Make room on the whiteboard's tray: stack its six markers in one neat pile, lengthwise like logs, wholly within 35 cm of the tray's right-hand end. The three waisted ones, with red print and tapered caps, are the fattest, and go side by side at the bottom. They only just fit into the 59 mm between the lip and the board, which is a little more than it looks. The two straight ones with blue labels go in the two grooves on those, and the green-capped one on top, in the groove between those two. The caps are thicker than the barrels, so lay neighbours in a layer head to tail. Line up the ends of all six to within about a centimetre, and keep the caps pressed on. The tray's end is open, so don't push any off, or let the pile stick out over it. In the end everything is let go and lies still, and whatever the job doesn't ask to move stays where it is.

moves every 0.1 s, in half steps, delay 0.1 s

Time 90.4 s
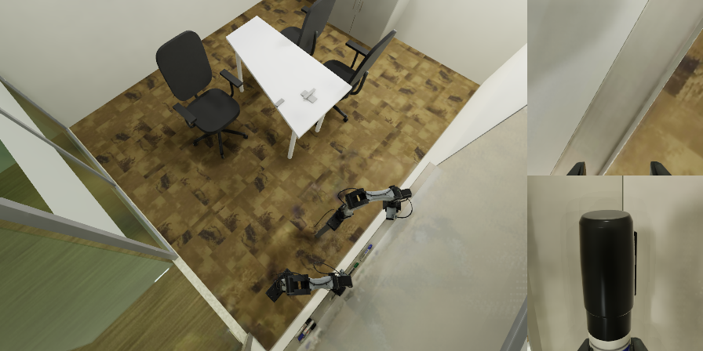C568 R618921233535589471565455439015 L710897347531587462411540520027

R381454408489502499500
R374486385490502504500
R381504381493498507500
R387506391497490505500
R393506400500484506500
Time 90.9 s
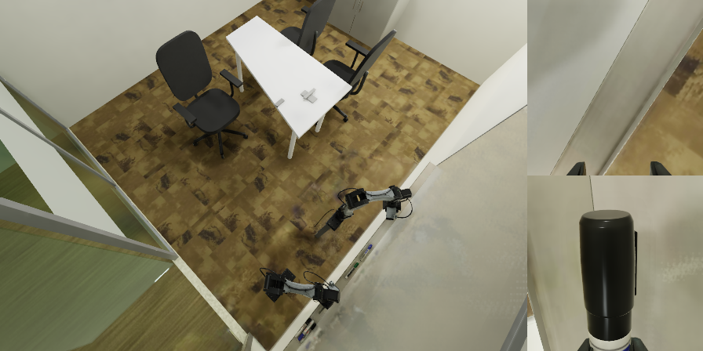C568 R596912213536586464558449436015 L710897347531587462411540520027

R395506409501480504500
R400510412501478504500
R407512414499474501500
R431522422499472499500
R455530431499470496500
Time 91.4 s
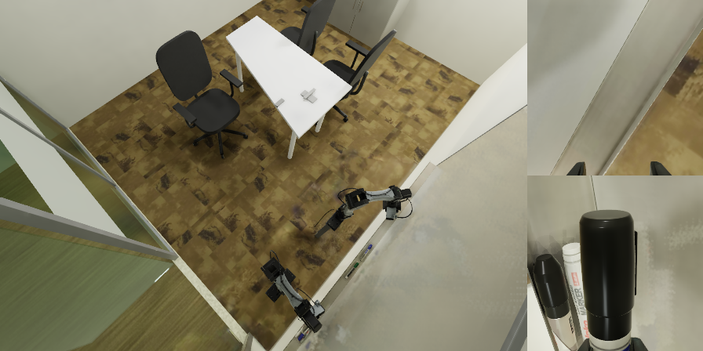C568 R571913188533587462555450433015 L710897347531587462411540520027

R496542450498472494500
R525546465495474494500
R534538481495480494500
R526530487495488494500
R517518493495492494500
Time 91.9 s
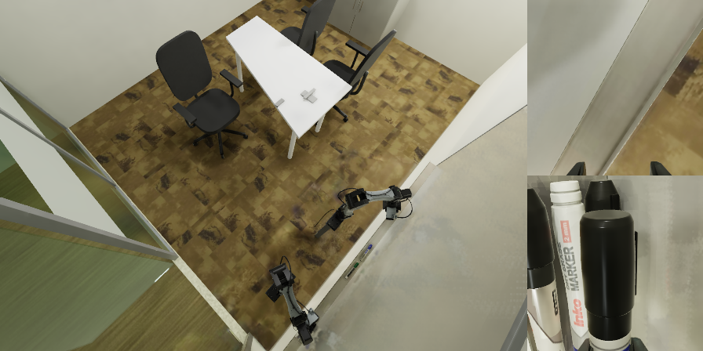C568 R568922180536587467561451437015 L710897347531587462411540520027

R511516498496494496500
R508510501497494497500
R508508503
R507506505
R507506507
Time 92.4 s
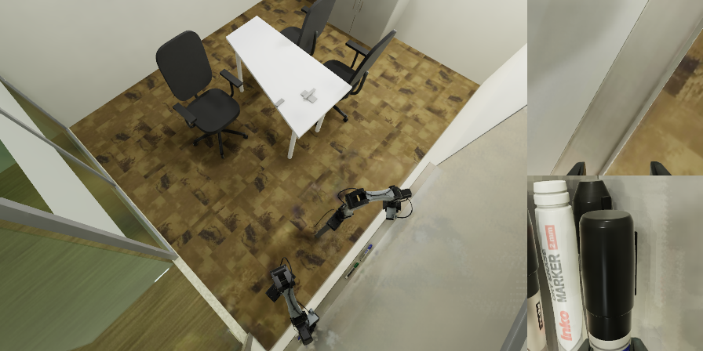C568 R569923178538585464561448440015 L710897347531587462411540520027

R505508509
R505508509
R505508509
R505508509
R504508510
R502508509
R502508509
R502508509
R504508507
R502508509
R504508507
R504506507
R502506509
R502506509
R502506509
R502506509
R502506509
R504506507
R502506506
R501504504
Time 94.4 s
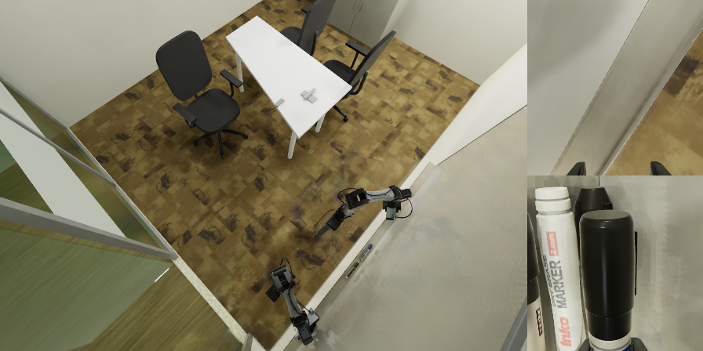C568 R570924179539585465561448441015 L710897347531587462411540520027

R501504504
R501502501
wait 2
R503510500
R504516499
R504520499
R506518498
R507514493
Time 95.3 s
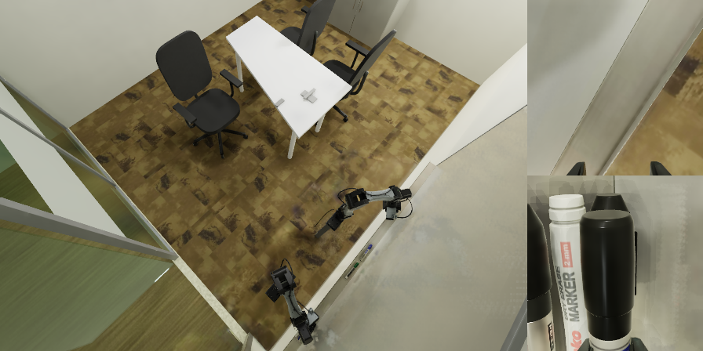C568 R570927179539586467562449440015 L710897347531587462411540520027

R507514493
R507512493
R504506496
R502502496
hold
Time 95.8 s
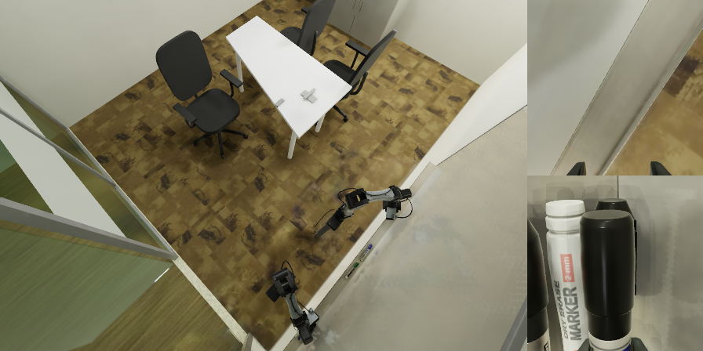C568 R571929179539586466562448441015 L710897347531587462411540520027

hold
hold
R500502500500502500514
hold
R500502500503502500496
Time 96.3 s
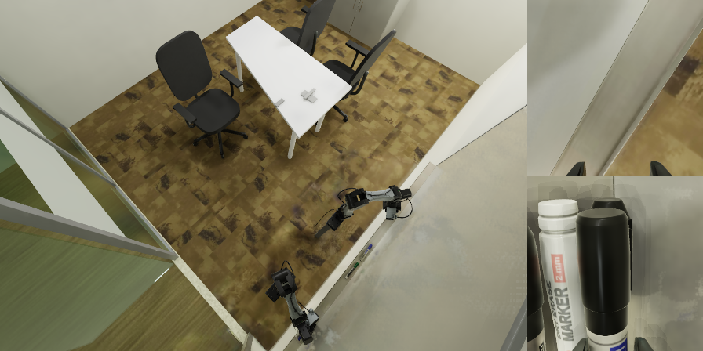C568 R571929178540585465562447442023 L710897347531587462411540520027

R494506505504502502488
R494506505504502502492
R496504504
R496504504
R496504504
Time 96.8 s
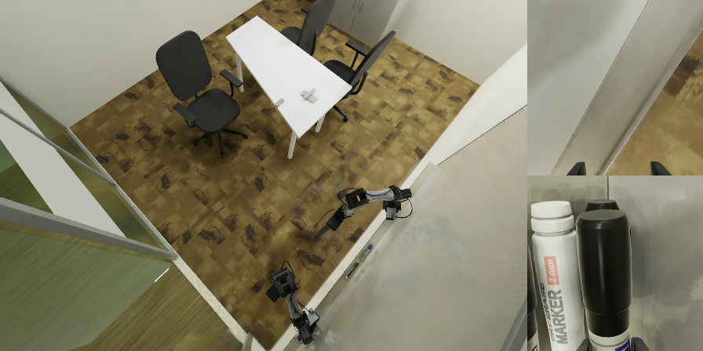C568 R571929178540585465562447442016 L710897347531587462411540520027

R494500505503502503504
R494498505
R494492505501502501507
R494488502501502501505
R494484502500502500506
R494478500
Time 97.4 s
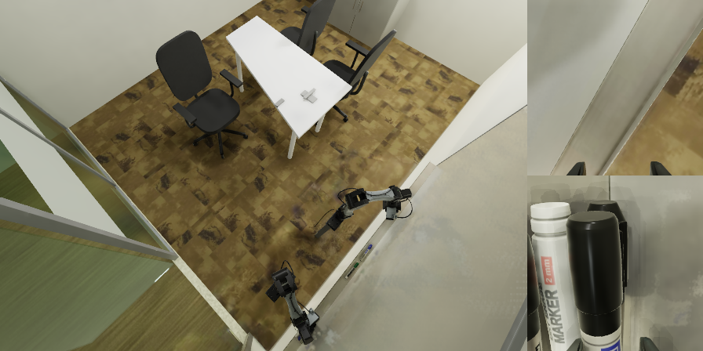C568 R571928178540585466562447442024 L710897347531587462411540520027

R491468502
R490458501
R492440499
R492430499493502498500
R492410515496500498500
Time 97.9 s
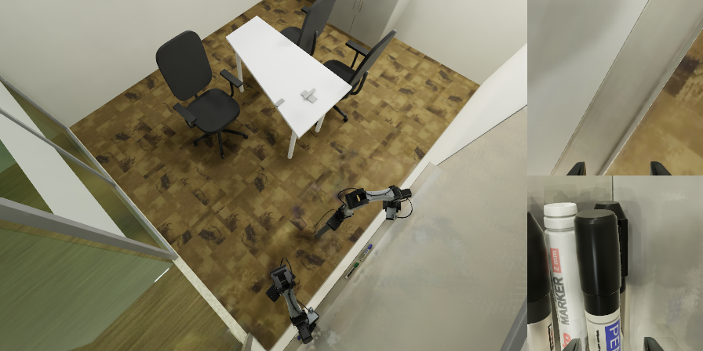C568 R570924180540585466562448441026 L710897347531587462411540520027

R491394532
R523402568503498497500
R555422601509498498500
R580472627516498500500
R582500622518506502500
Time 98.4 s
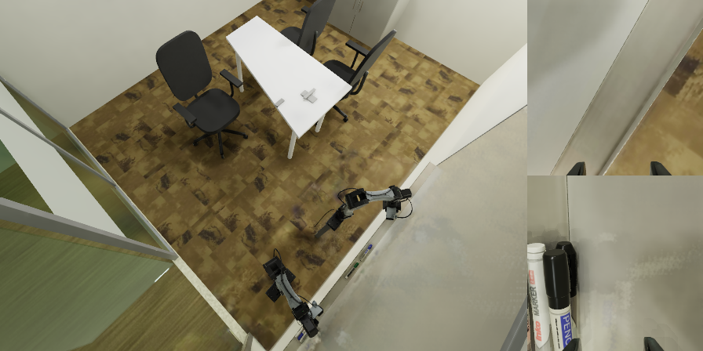C568 R578907192546583468564444448026 L710897347531587462411540520027

R587498604513514499500
R595486592506518495500
R603480585503522492500
R614468580502522485500
R620466581501522480500
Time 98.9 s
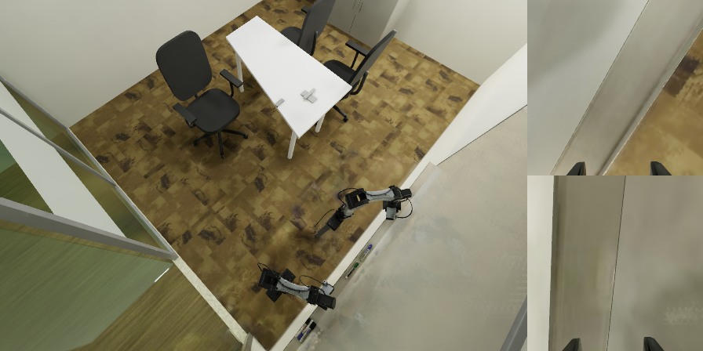C568 R597910220545587481571452449026 L710897347531587462411540520027

R623466584503520479500
R627466588503518479500
R631466590503516479500
R632466594504514478500
R632468597504512478500
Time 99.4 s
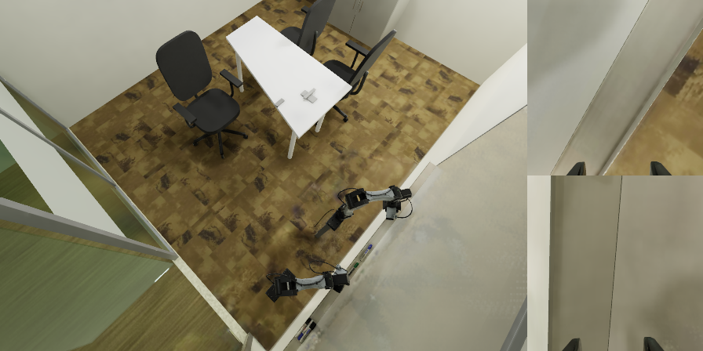C568 R619910242547587484570452447026 L710897347531587462411540520027

R627470598504510480500
R623474599504508483500
R623476599505506485500
R620478602505504485500
R619482601505504488500
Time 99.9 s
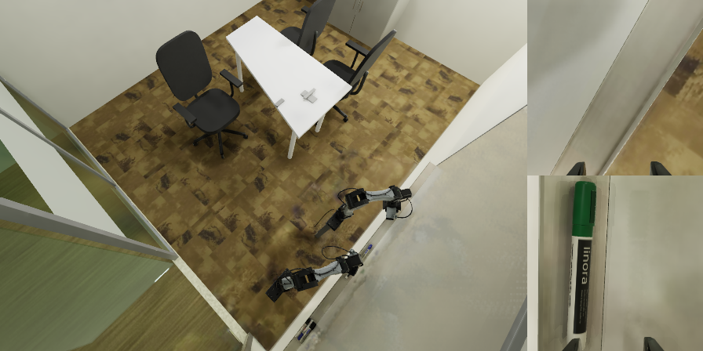C568 R643909265553584489568450446026 L710897347531587462411540520027

R617486599503504489500
R607490587502504490500
R593496572502504493500
R572502548500504494500
R562506531
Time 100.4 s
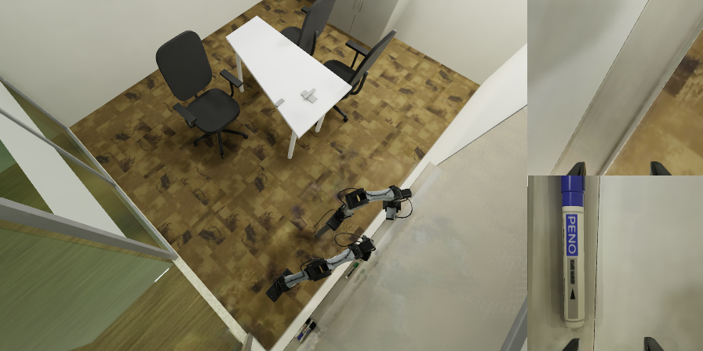C568 R666909286558581494566449445026 L710897347531587462411540520027

R533522510
R516536497
R501538489
R503536489
R510516491499504493500
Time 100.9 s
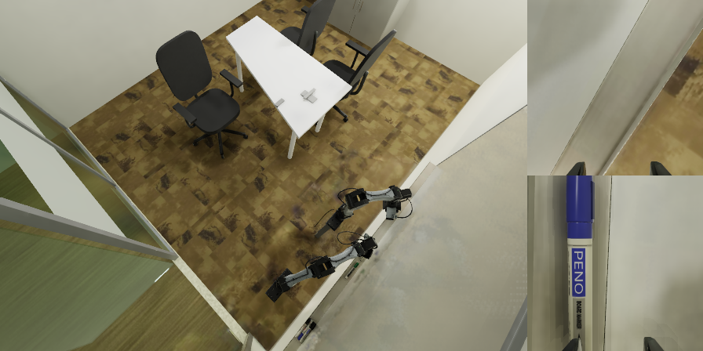C568 R670918288555583493568451445026 L710897347531587462411540520027

R516502494501504489500
R517494493501504489500
R515494492499504490500
R515486492499504490500
R516482494499504490500
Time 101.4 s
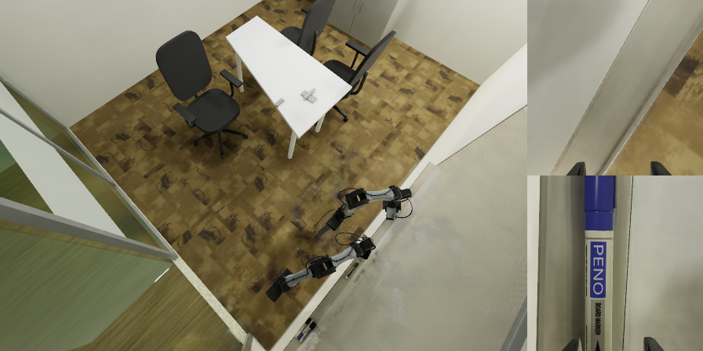C568 R669922288555583493568451445026 L710897347531587462411540520027

R515482492499504490500
R513480491499504490500
R513482491499504493500
R513478491499504493500
R513476491501504492500
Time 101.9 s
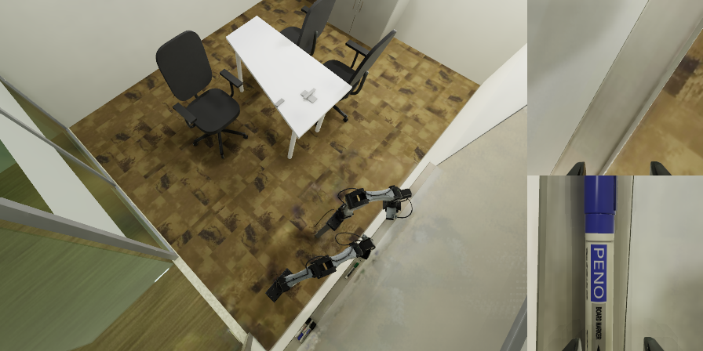C568 R669923288555583494568451445026 L710897347531587462411540520027

R513476494501502492500
R513476494501502492500
R512476495501502492500
R512476495498502491500
R512478495498502491500
R512478492499502493500
R513478491499504493500
R512478492499504493500
R512476495499502493500
R512476492499502493500
R512478492499504493500
R512478492499502493500
R512476492499502493500
R512478492499502493500
R512476495499502493500
R512478495499502493500
R512478495499502493500
R512478492499502493500
R512478492499502493500
R513476494499502493500
R512478495499502493500
R512478495499502493500
R512476495499502493500
R512478492499502493500
R512476492499502493500
R512478492499502493500
R512478495499502493500
R512476495499502493500
R512478495499502493500
R512478492499502493500
R512478492499502493500
R512478495499502493500
R512478495499502493500
R512478495499502493500
R512478492499504493500
R512478492499502493500
R512478495499502493500
R512478495499502493500
R512478495499502493500
R512478495499502493500
R512478495499502493500
R510478496499502493500
R510478496499502493500
R510478499499502493500
R508480501500502494500
R508480501502502493500
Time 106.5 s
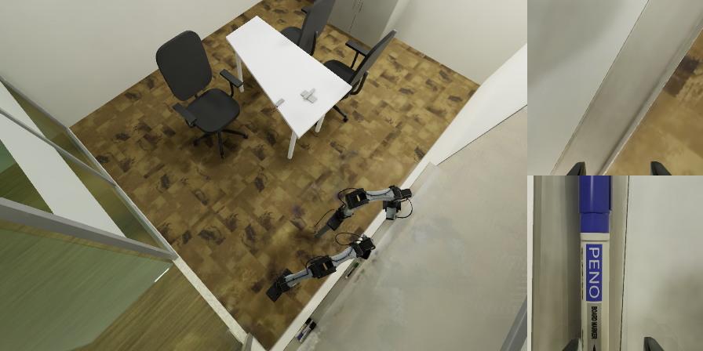C568 R670922288556582493567450445026 L710897347531587462411540520027

R508480501502502493500
R507482499500502494500
R506482498
R506484498
R509496498502500496505
R510508496502500496505
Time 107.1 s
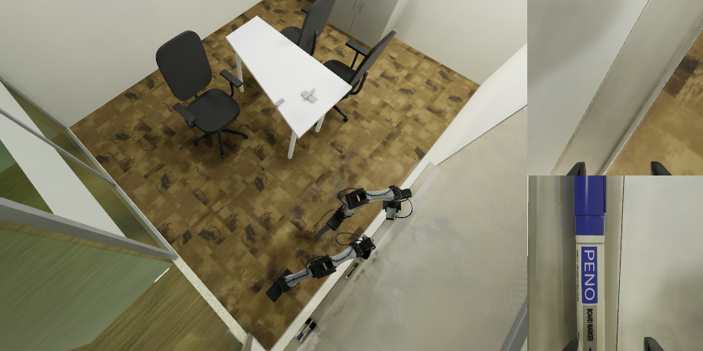C568 R670922288557582493566449445027 L710897347531587462411540520027

R511522498
R509536495
R503548495
R501556492
R499556493
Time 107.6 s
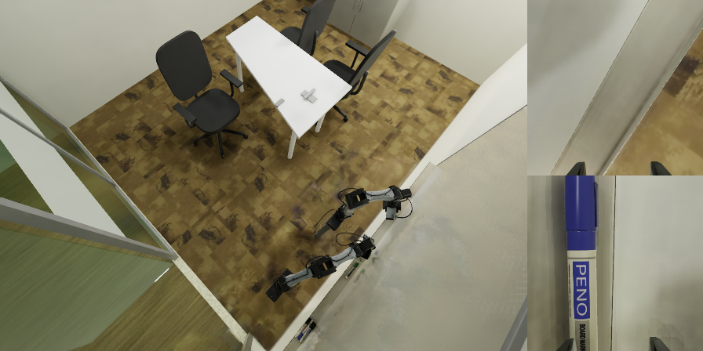C568 R672922288560580494565447445031 L710897347531587462411540520027

R498556494
R498556494
R498556494497500505500
R495554494497500505500
R493554493498500507500
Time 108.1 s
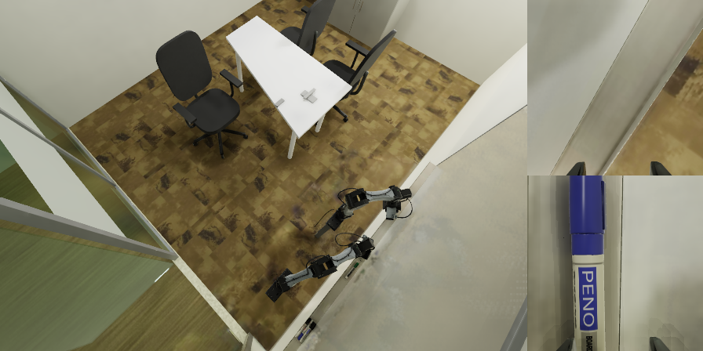C568 R673925289561579494564447445031 L710897347531587462411540520027

R493554493498502507500
R495552494498502507500
R493554493498502507500
R493556493498502507500
R493550493498502507500
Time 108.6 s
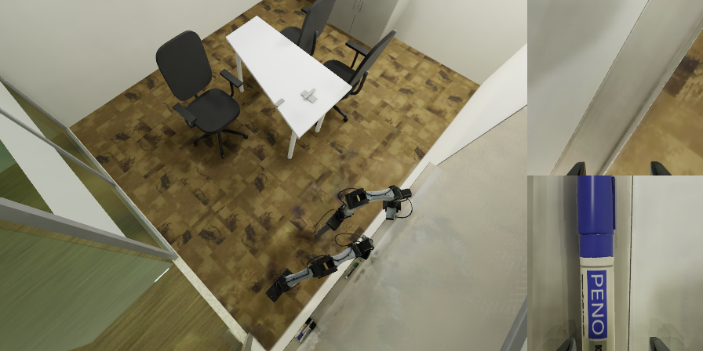C568 R673928289561579494564447445031 L710897347531587462411540520027

R493546493498502507500
R492542491498502507500
R492540491498502507500
R491540492498502507500
R491542492498502507500
R491540492498502507500
R491540492498502507500
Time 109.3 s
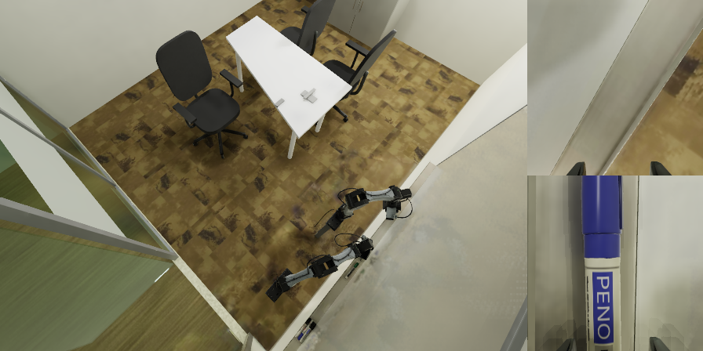C568 R673929289561579494564447445031 L710897347531587462411540520027

R492538491498502507500
R492540491498502507500
R492538491498502507500
R492538491498502507500
R491540492498502507500
R492540491498502507500
R492540491498502507500
R492538491498502507500
R491538492498502507500
R491538492498502507500
R491538492498502507500
R491538492498502507500
R492538491498502507500
R493536493498502507500
R495526494
R496520496
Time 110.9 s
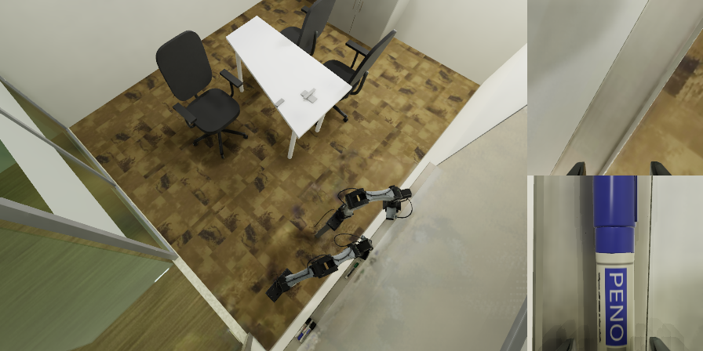C568 R672931288560580494565447445031 L710897347531587462411540520027

R495522494
R495530494
R495538494
R495540494498500504488
R493544493498500507488
R491546492498500507484
R491546492497500508490
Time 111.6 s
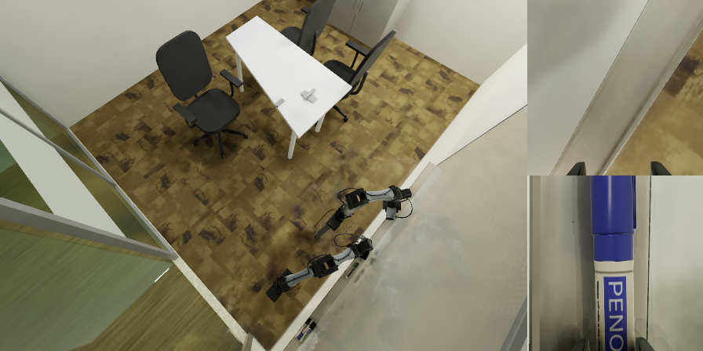C568 R673932289562579494563446445018 L710897347531587462411540520027

R488544492497500508495
R486544491497500511495
R484544491497500511495
R484544491497500511505
R484544491497500511500
R484544491497500511500
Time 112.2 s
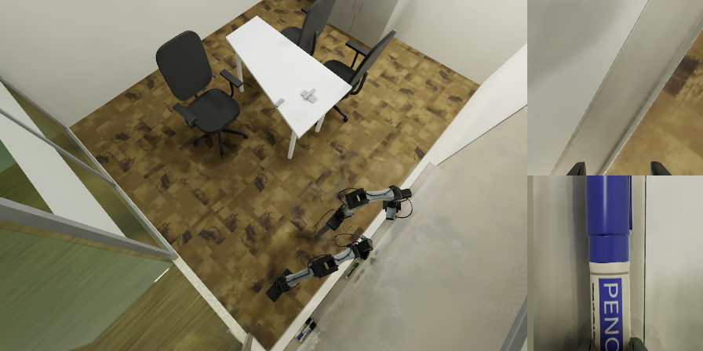C568 R674932289563578495562445444015 L710897347531587462411540520027

R484544491497500511500
R484544491495500512500
R484544491495500512500
R484544491495500512500
R482544492495500512500
R482544492495500512500
R484542491497500511500
R482544492496500514500
R482544492496500514500
R485500492497500511500
R489458494498500510500
R485444498498500510500
R484432503
R476404516
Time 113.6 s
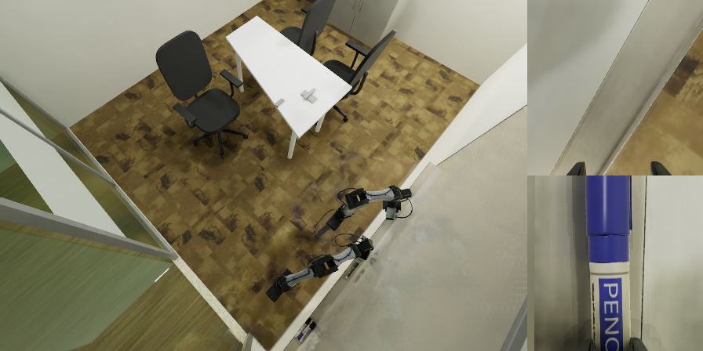C568 R673931288559580493565447445015 L710897347531587462411540520027

R469374525
R432362504506512498500
R397356492510522496500
R370378463520548496500
R363412440527570497500
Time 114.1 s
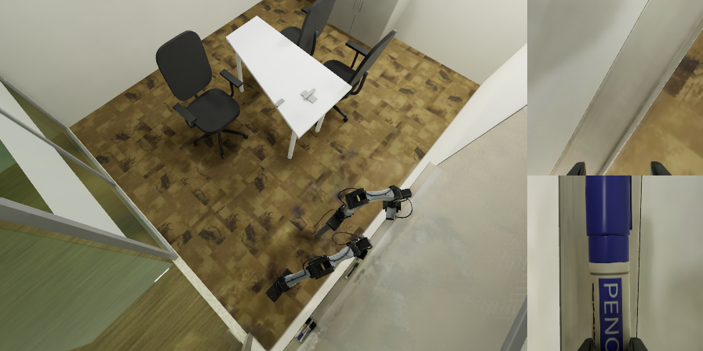C568 R661919286554584490564451441015 L710897347531587462411540520027

R371446424534586494500
R379464418537596491500
R386468417538600485500
R397462417539604481500
R403460415538606477500
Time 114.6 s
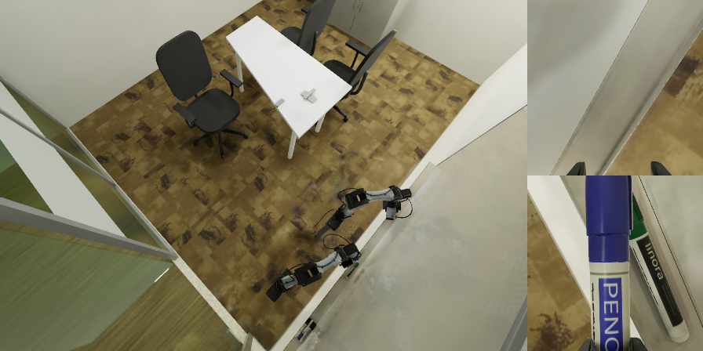C568 R635915271544587479527465410015 L710897347531587462411540520027

R406462412536606474500
R408466405533608474500
R408470405531608472500
R409474404529608472500
R408476402526606469500
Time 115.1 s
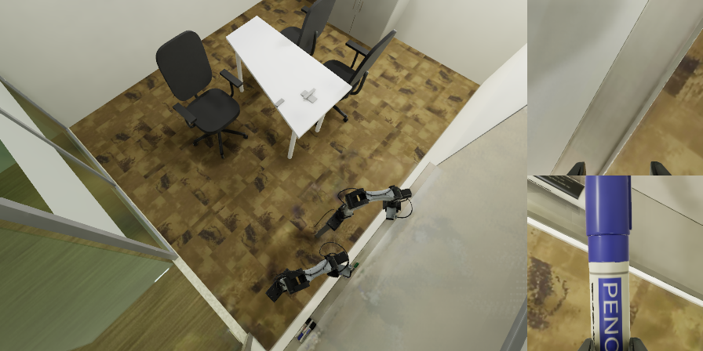C568 R615913254537588471464485408015 L710897347531587462411540520027

R408476400523606469500
R410478398520604469500
R411478397516604467500
R410482396516604467500
R409484394512602465500
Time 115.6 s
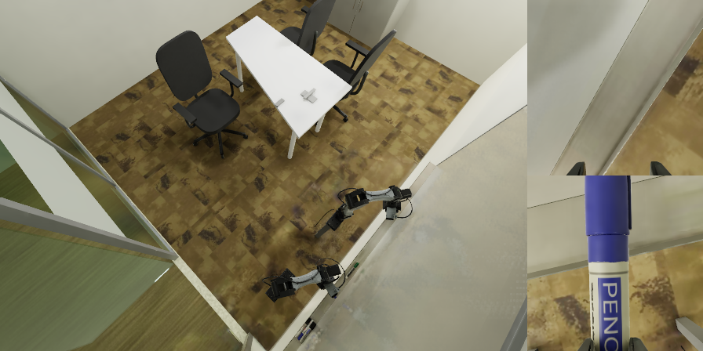C568 R597912234529588463415507448015 L710897347531587462411540520027

R409484391509602465500
R413484390506598462500
R419484388502596460500
R419486385500594460500
R422486382498592459500
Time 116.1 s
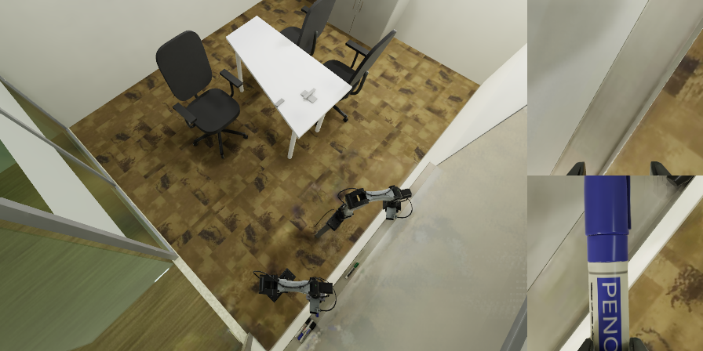C568 R578912213520586454405529513015 L710897347531587462411540520027

R424492375494586463500
R431500374494580466500
R454512388492554475500
R478522400491530484500
R507534432491508490500
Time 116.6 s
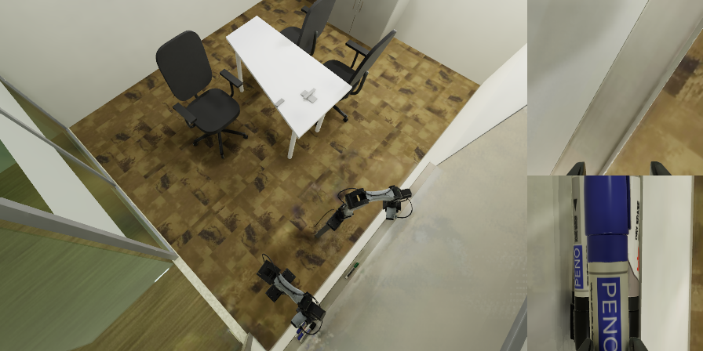C568 R560915189503584445434543562015 L710897347531587462411540520027

R527538455492496491500
R530528473491492492500
R525516480491494492500
R519504486489494491500
R513500488491496492500
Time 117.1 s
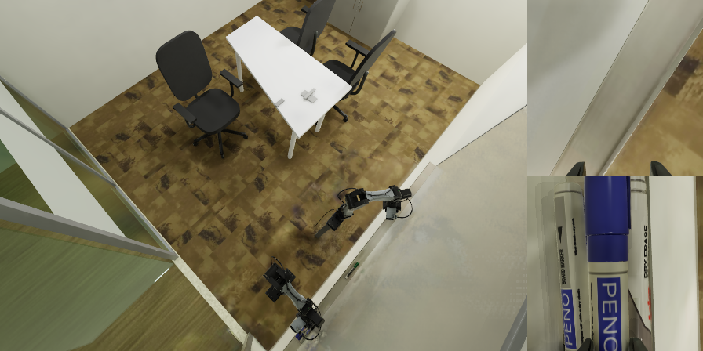C568 R561924183503583445437544564015 L710897347531587462411540520027

R509496492493496495500
R509492495495496497500
R507490496495496497500
R506490498
R503490497
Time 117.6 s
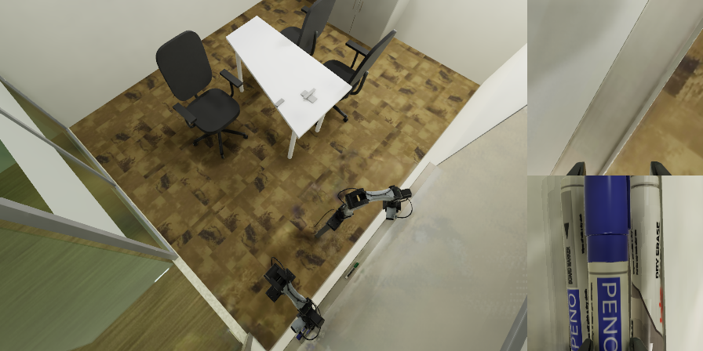C568 R563925182505582443437546562015 L710897347531587462411540520027

R501492499
R501492499
R503492500
R504490499
R504490499
R503490497
R503490497
R503490497
R504490499
R503490500
R501490499
R501490499
R501490499
R501490499
R501490499
R501490499
R503490500
R501490499
R501492499
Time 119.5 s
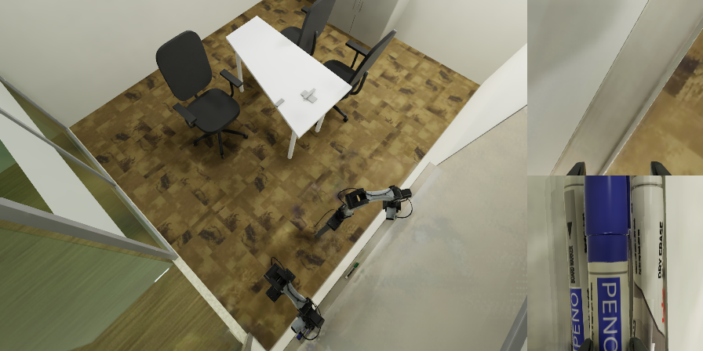C568 R563925182505582443437547561015 L710897347531587462411540520027

R501494499
R503494500
R503502497
R503508497
R504512496
R504516496
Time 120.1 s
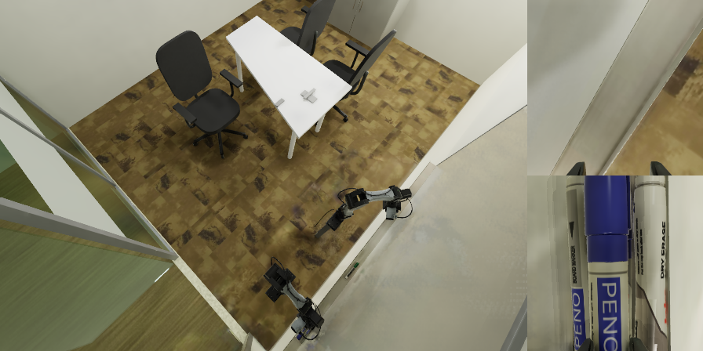C568 R563926182506582443437547561015 L710897347531587462411540520027

R506514495
R507514493
R506508495
R506502495
R504498496
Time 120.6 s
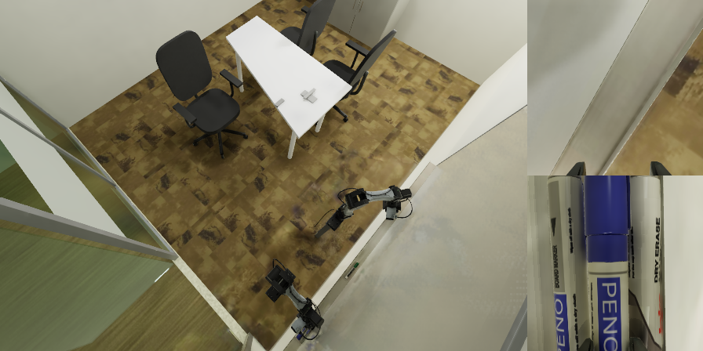C568 R563929181505582443437547561015 L710897347531587462411540520027

hold
hold
R501498499500500500514
hold
R500500500500500500496
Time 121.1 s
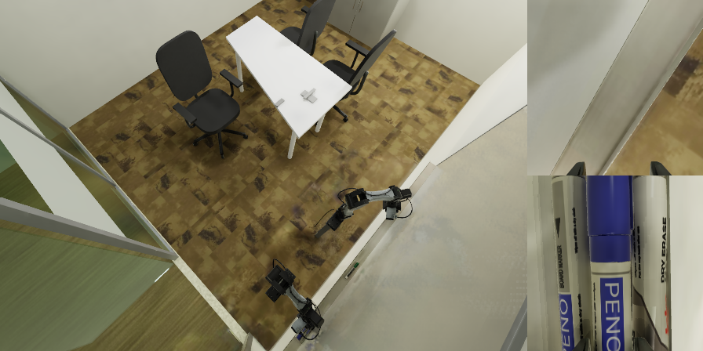C568 R564929181506581442437549561023 L710897347531587462411540520027

R496504504503500503487
R496504504503500503492
R496502504
R496502504
R496502504
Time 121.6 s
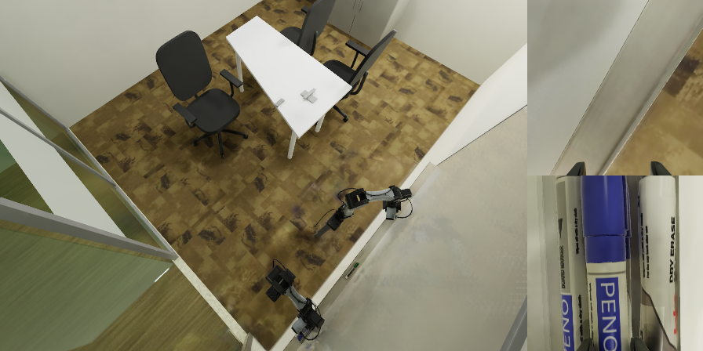C568 R564928180507581441437549560016 L710897347531587462411540520027

R496498504503500503504
R494496505
R496492504501500501507
R499486501500500500505
R500478500499500499506
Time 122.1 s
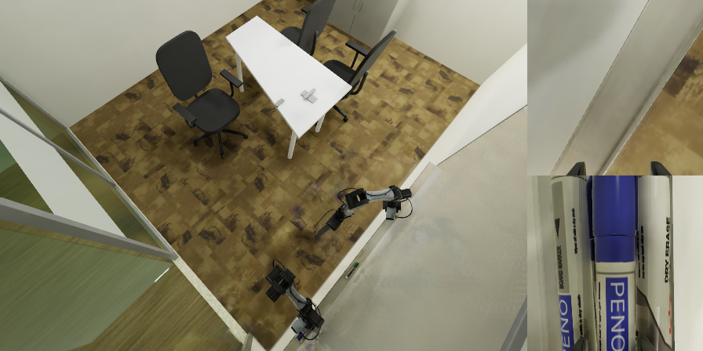C568 R564929181506581442437548561022 L710897347531587462411540520027

R500474500
R499464501
R500454503
R500442503
R497436503
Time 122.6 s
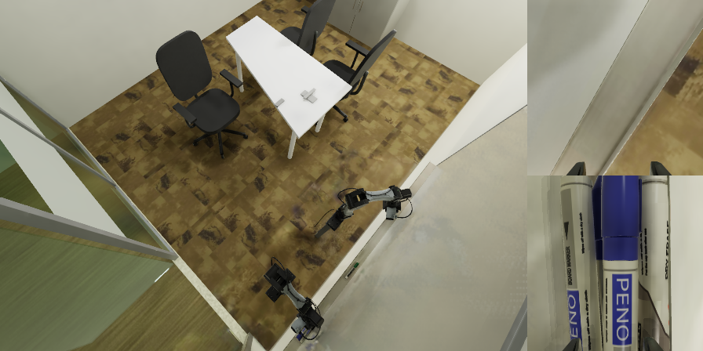C568 R563925181507581442437549561026 L710897347531587462411540520027

R497420524499498499500
R499406544500496500500
R520422586502470514500
R537448614502450533500
R542484626501434550500
